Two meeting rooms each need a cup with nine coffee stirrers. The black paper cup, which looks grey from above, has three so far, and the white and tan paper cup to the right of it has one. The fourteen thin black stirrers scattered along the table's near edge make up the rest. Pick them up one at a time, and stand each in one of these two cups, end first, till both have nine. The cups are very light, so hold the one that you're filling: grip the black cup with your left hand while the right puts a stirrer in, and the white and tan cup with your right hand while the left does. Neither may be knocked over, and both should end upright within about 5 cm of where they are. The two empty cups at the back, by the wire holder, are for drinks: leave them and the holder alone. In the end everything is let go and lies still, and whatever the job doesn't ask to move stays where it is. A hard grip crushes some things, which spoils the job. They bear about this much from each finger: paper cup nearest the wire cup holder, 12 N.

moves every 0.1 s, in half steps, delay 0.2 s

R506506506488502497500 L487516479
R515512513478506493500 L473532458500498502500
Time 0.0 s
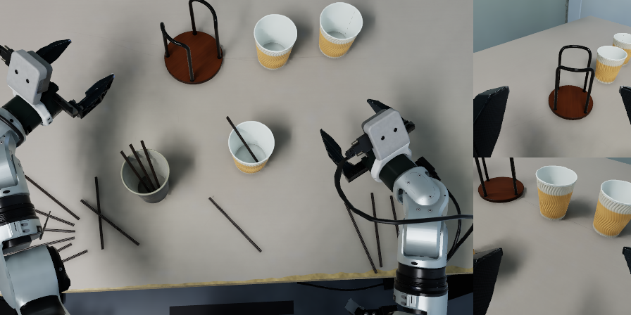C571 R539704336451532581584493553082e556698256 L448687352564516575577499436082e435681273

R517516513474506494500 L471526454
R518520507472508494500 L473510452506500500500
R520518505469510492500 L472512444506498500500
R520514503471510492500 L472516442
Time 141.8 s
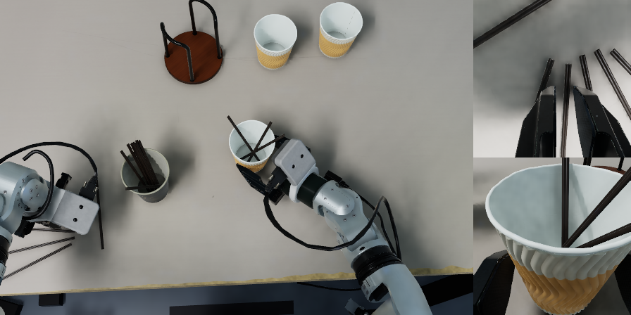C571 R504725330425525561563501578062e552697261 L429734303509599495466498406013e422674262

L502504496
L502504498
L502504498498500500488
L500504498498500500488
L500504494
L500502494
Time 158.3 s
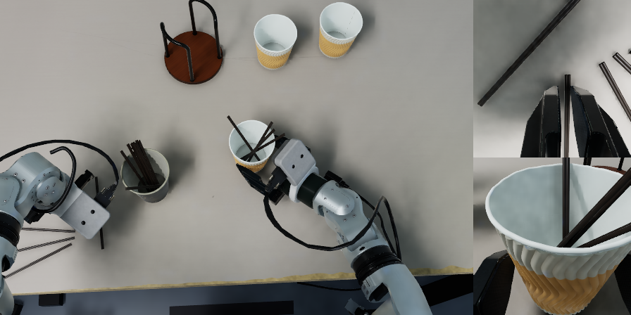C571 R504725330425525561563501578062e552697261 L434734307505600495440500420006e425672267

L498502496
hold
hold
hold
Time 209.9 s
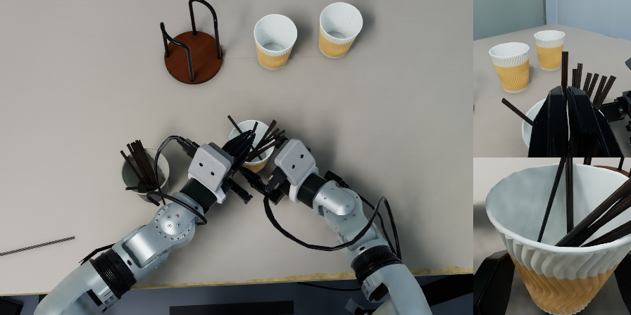C571 R504725330425525561563500578062e552697261 L505706330563505578578502437003e443698264

L517494489
L517494489
L517492489
L517494489
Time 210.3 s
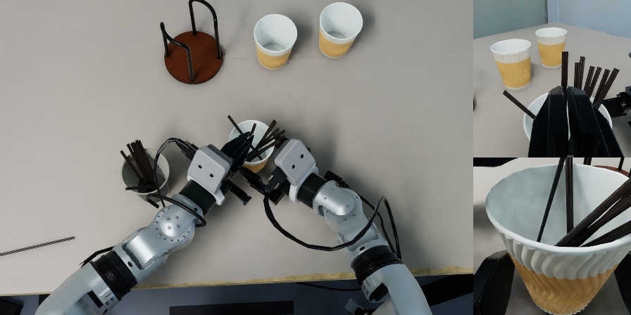C571 R504725330425525561563500578062e552697261 L505707330562505578578502438003e443698263

L513494491
L508494494
L504496496
hold
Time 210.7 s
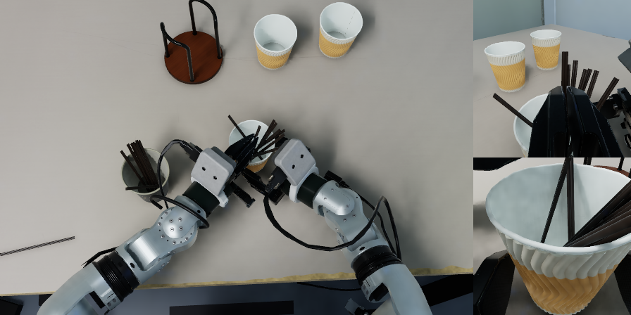C571 R504725330425525561563500578062e552697261 L507707329564504577577502436003e443699263

hold
hold
L500502500500498500531
L500500500500498500531
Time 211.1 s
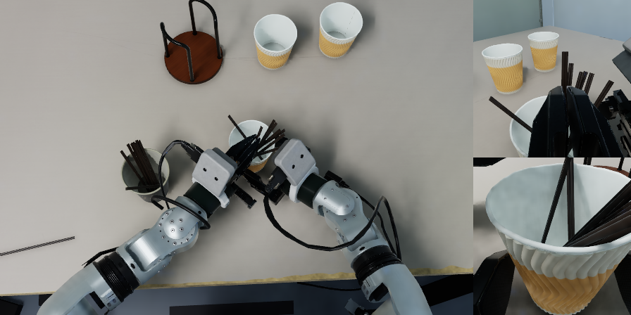C571 R504725330425525561563500578062e552697261 L507706329564503577577502436003e443699263

L498500502500498500521
hold
hold
hold
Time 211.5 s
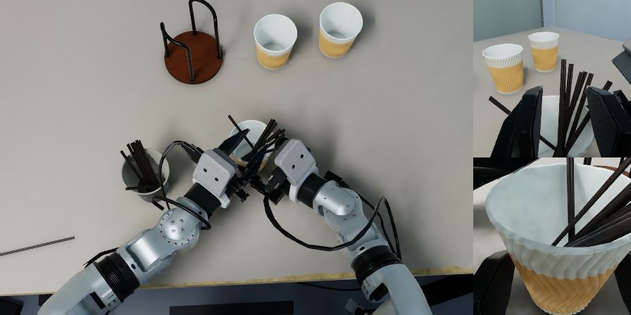C571 R504725330425525561563500578062e552697261 L507706329564503577577502436032e443699263

hold
L493462510503510510500
L485424519507522522500
L461414520506526530500
L447432513502524532500
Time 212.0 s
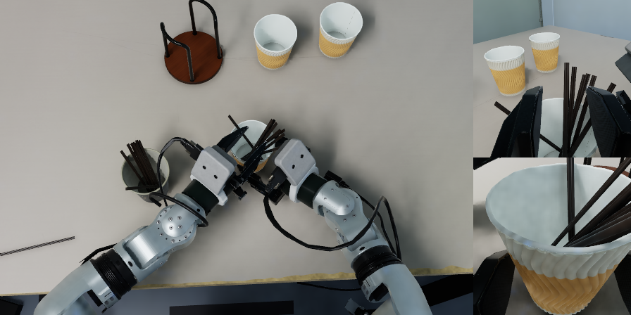C571 R504725330425525561563500578062e552697261 L506703330566504575575507434032e441696264

L430464508496518534500
L426478503494516532500
L436488500492512525500
L434492498491508523500
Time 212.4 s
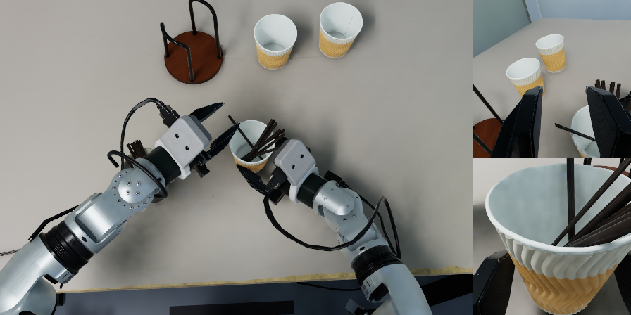C571 R504725330425525561563500578062e552697261 L496693333573519566562523425032e432683268

L428492495491506523500
L422494497492504525500
L423492491491504523500
L421494489489504523500
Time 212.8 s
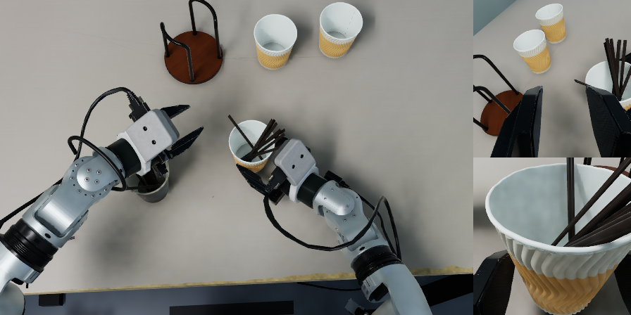C571 R504725330425525561563500578062e552697261 L483694331572535559553527420032e425675265

L417496487490502525500
L421498483490502525500
L418504477488502527500
L420506477488500525500
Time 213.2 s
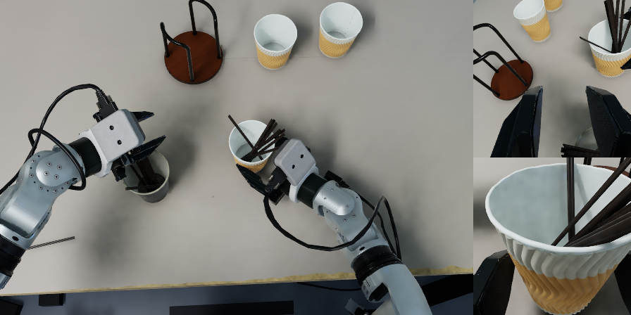C571 R504725330425525561563500578062e552697261 L470694328569549554546528416032e420669261

L424510475486500525500
L424518471484500525500
L432518472485500523500
L438528470483500523500
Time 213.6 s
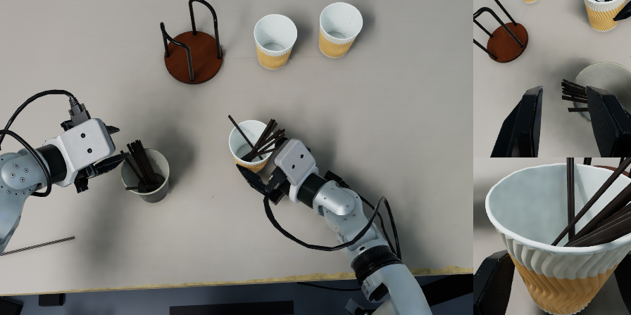C571 R504725330425525561563500578062e552697261 L458697322561564547539527412032e418664257

L442540466481500523500
L446542467481500523500
L448546465479500521500
L451552461479502521500
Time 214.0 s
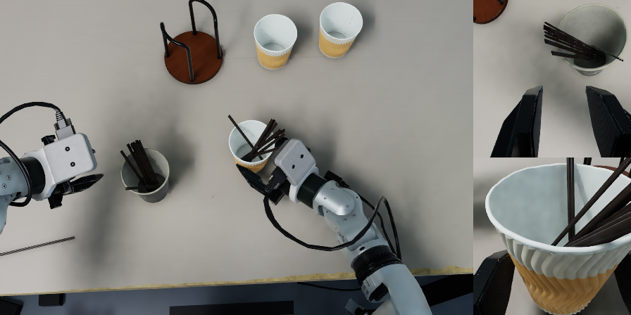C571 R504725330425525561563500578062e552697261 L448703316552577537533522408032e416662254

L454552463479500521500
L455552461479502521500
L457552459479502519500
L459552456479502519500
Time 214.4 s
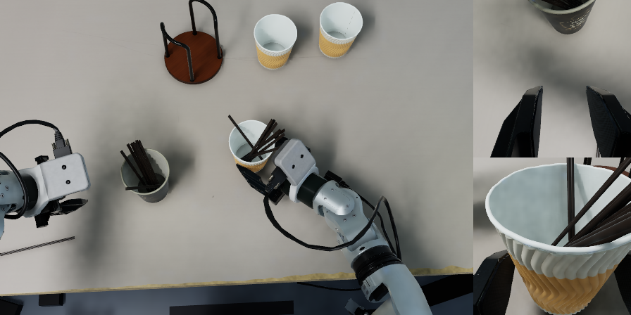C571 R504725330425525561563500578062e552697261 L442712309543587526528514405032e416662252

L470532474487502513500
L473526478489500511500
L475524480491500511500
L475524478491500511500
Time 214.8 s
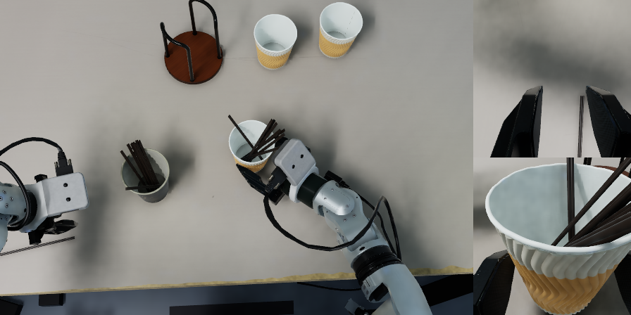C571 R504725330425525561563500578062e552697261 L437719302535592515524506403032e416662252

L479520481493500508500
L481516485492500506500
L483512487494498506500
L483512489494498506500
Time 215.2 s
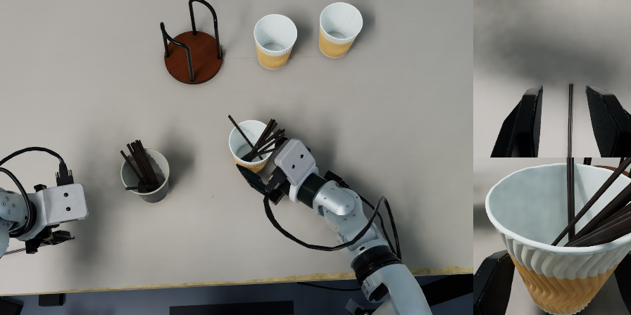C571 R504725330425525561563500578062e552697261 L435724299531595509522502403032e416663252

L483512489494498506500
L481512491494498506500
L483510491494498504500
L486506495
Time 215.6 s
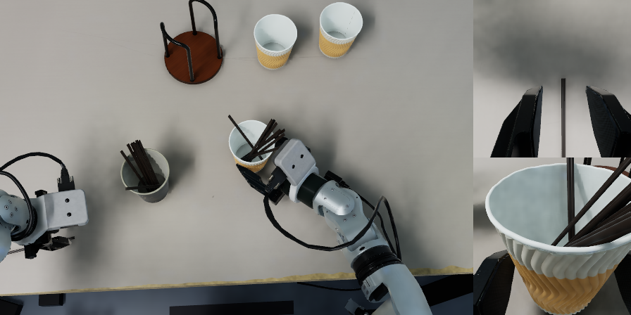C571 R504725330425525561563500578062e552697261 L434726296529596505521499402032e416663252

L488502499
L490500501
L490500501
L490500501
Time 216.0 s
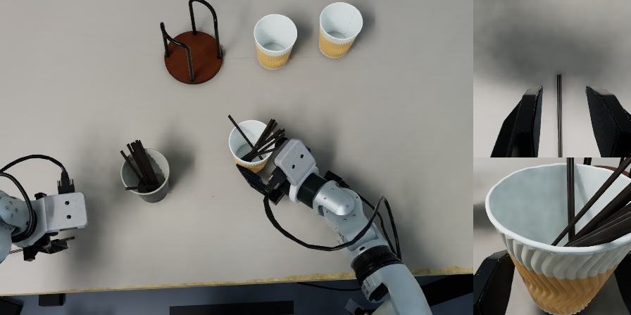C571 R504725330425525561563500578062e552697261 L433727296528596504520498402032e416664252

L490500501
L494500500
L496498500
hold
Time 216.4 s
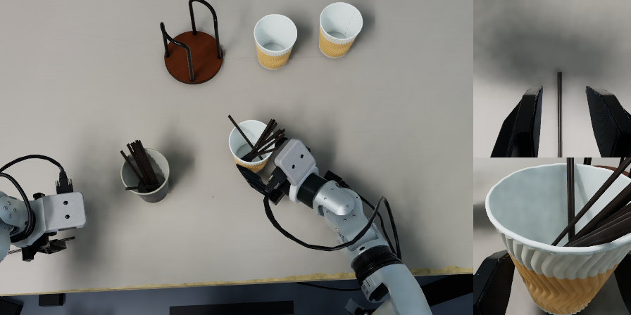C571 R504725330425525561563500578062e552697261 L433727296527596503521498402032e416664252

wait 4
L498512500500498500489
L498522502500498500489
L498528504502498500493
L500526502
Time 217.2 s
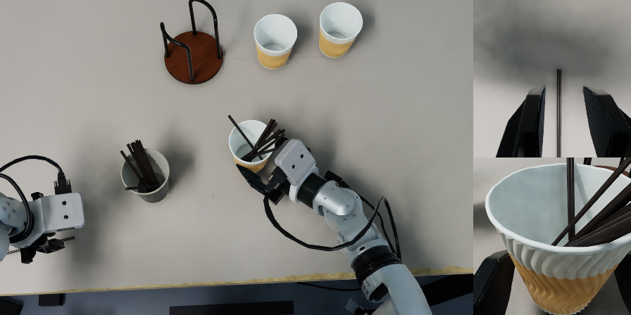C571 R504725330425525561563500578062e552697261 L432727295527596503522497403025e416664252

L500522500
L502520502
L502520502
L500522500
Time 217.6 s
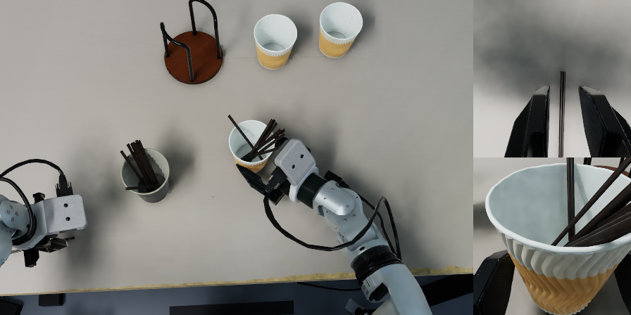C571 R504725330425525561563500578062e552697261 L432731296527596505523498403021e416666252

L500516500
L500510500
L502506500
L502504500
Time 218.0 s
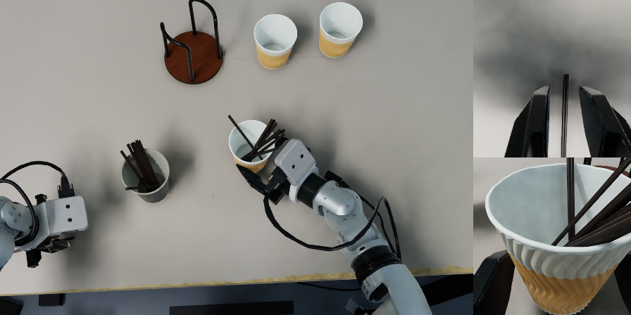C571 R504725330425525561563500578062e552697261 L431734296527596505523498403021e416668253

L502504498
L504504498
hold
hold
L500504500498500500479
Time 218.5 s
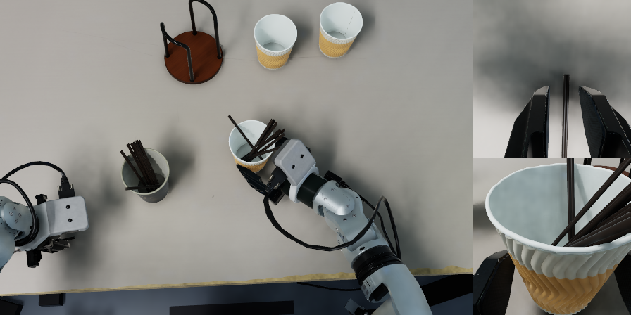C571 R504725330425525561563500578062e552697261 L431734296527596505523498403021e416668253

L500504500498500500480
L502504498498500500492
L500504496
L500468496
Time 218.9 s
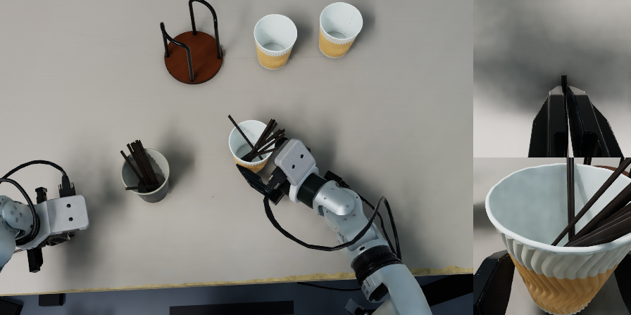C571 R504725330425525561563500578062e552697261 L432734297527596505523499403003e416668253

L500430496
L502438498
L508466501
L506492500
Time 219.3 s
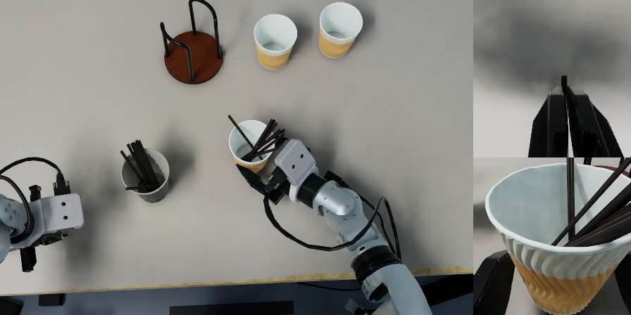C571 R504725330425525561563500578062e552697261 L430728296525597505523499403003e416665252

L502492502
L500494502
L500494504
L500494504
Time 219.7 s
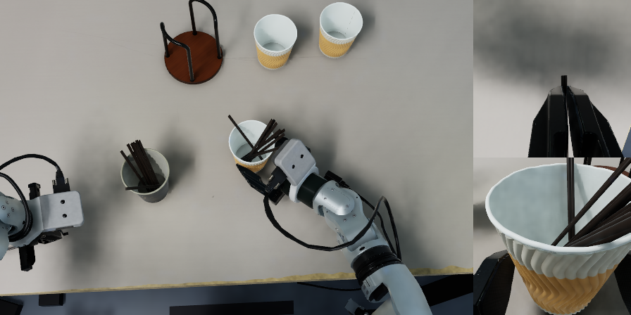C571 R504725330425525561563500578062e552697261 L431726296526597504523498403003e416663252

L500496502
hold
hold
hold
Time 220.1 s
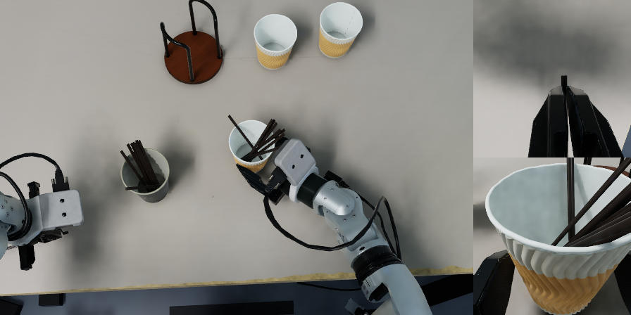C571 R504725330425525561563500578062e552697261 L431726296526596504523498403003e416663252

L516468531511496491498
L534438560523494485498
L547414579531492478498
L549412579533490476498
L555410577532490474498
L557408577534492472498
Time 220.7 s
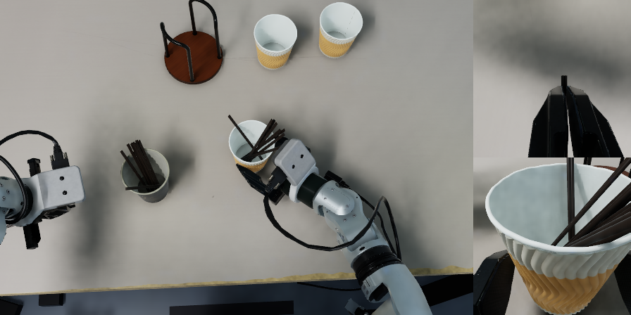C571 R504725330425525561563500578062e552697261 L437715306534592518526509404003e416662253

L565410574534494470498
L569412570532494470498
L576416565532496468498
L582420561530496466498
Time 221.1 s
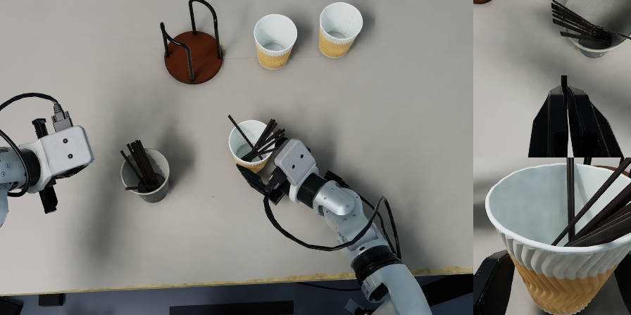C571 R504725330425525561563500578062e552697261 L447700319547580537533523409003e418661257

L588426557530498464498
L591426552528498462498
L585436543524500464498
L580444533520500467498
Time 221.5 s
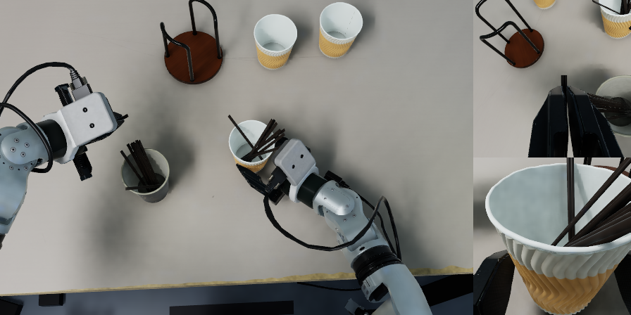C571 R504725330425525561563500578062e552697261 L462687330560562551541531414003e421663263

L570452526518500473498
L575460519516502471498
L581466515514502469498
L579470509512504469498
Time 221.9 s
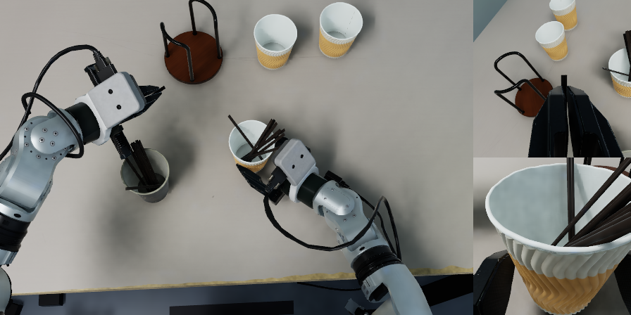C571 R504725330425525561563500578062e552697261 L475680336569544557547532418003e425666268

L578478503508504469498
L584482497508504467498e537546520
L580486495506504470498e539546518
L577486489506502470498
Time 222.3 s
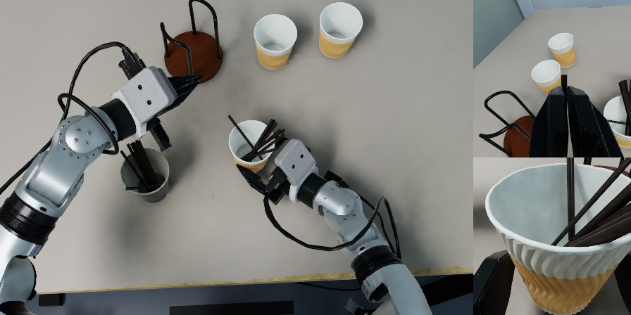C571 R504725330425525561563500578062e552697261 L488677338576528558552527419003e431671272

L573488489506500470498
L573490483504502472498
L567506480502498472498
L565524476498496470498
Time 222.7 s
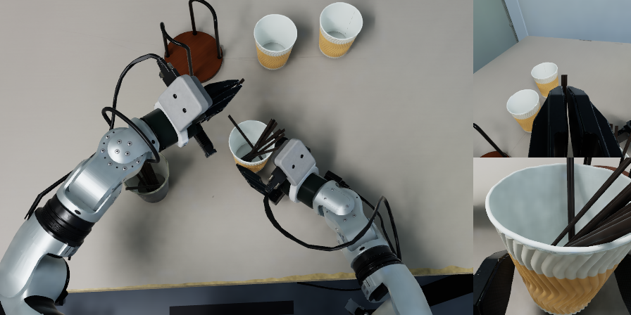C571 R504725330425525561563500578062e552697261 L502677336581513558555517418003e437680274

L560528474496498472498
L535540482497494482498
L509556489497490492498
L499566490496488494498
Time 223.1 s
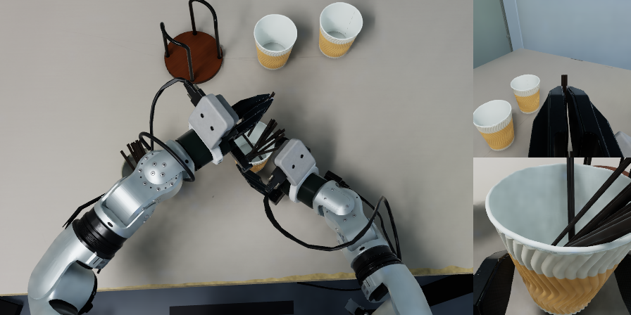C571 R504725330425525561563500578062e552697261 L511682333580502560560504420003e443688273

L505542490500494496499
L507532490500496498498
L507528488500496498499
L507532486
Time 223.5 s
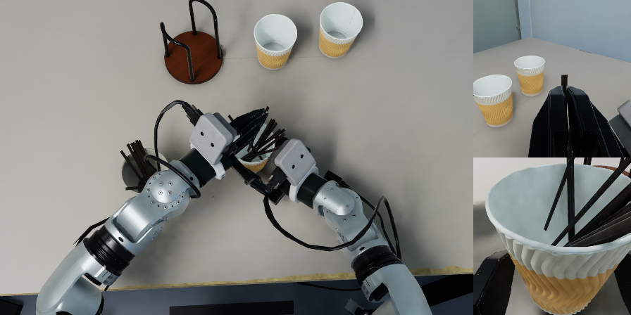C571 R504725330425525561563500578062e552697261 L510693333575503566566500425003e444694268

L509524485500498498499
L511518487
L513512487
L513510487502502498499
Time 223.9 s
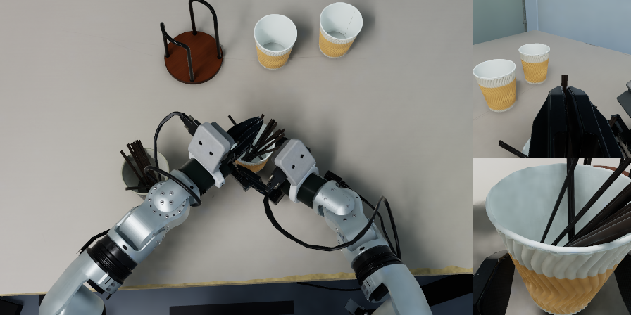C571 R504725330425525561563500578062e552697261 L508699332572504569570498428003e445697266

L513510487
L515510487500502498498
L513510487
L515504487
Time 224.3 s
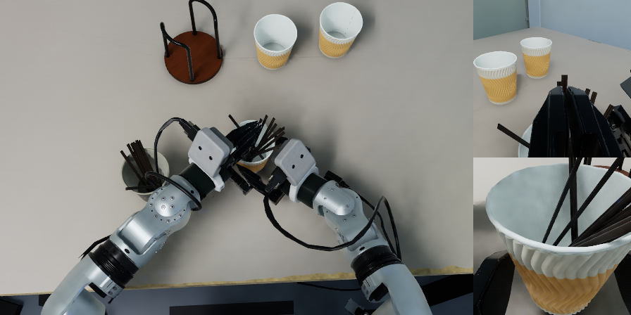C571 R504725330425525561563500578062e552697261 L508702332571505571571497429003e445698265

L515500489
L517494489
L517494489
L517494487
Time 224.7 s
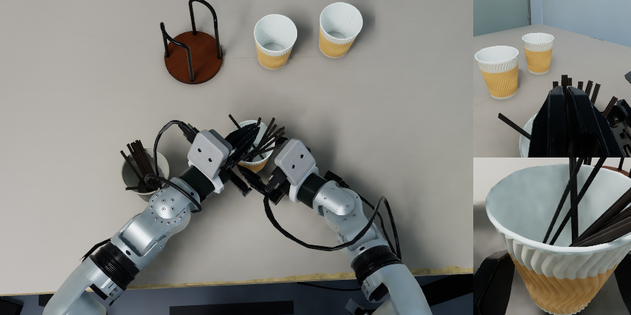C571 R504725330425525561563500578062e552697261 L507704332570505571571497430003e445698264

L517492487
L513494489
L510496493
L504498498
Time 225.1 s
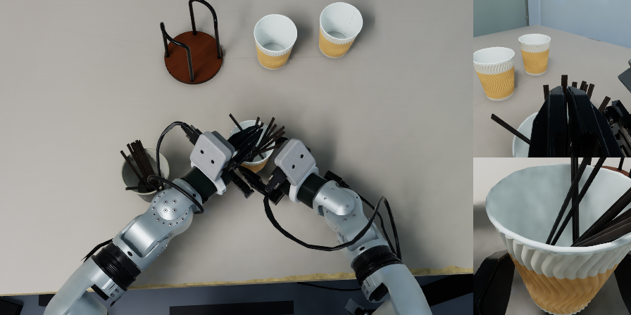C571 R504725330425525561563500578062e552697261 L509704331571505570570497429003e445699264

hold
hold
hold
L500500500500498500529
L500500500500498500529
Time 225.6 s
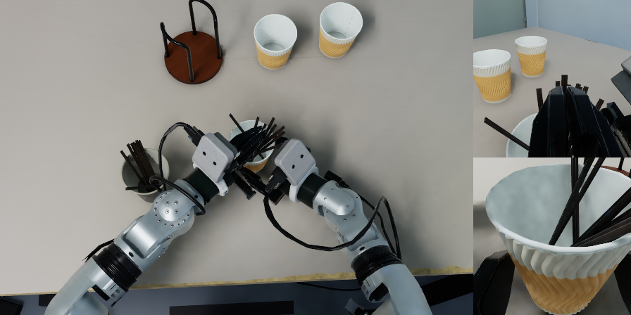C571 R504725330425525561563500578062e552697261 L509703331572504570570497428003e446699264

L500500500500498502520
hold
hold
hold
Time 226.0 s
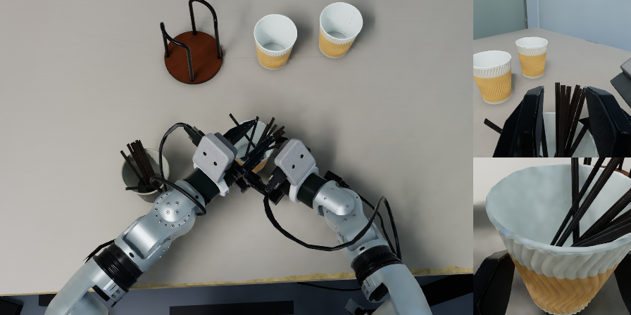C571 R504725330425525561563500578062e552697261 L510703331571504570570497429030e446699264

hold
L485456487
L470410472
L459378458
L461374448
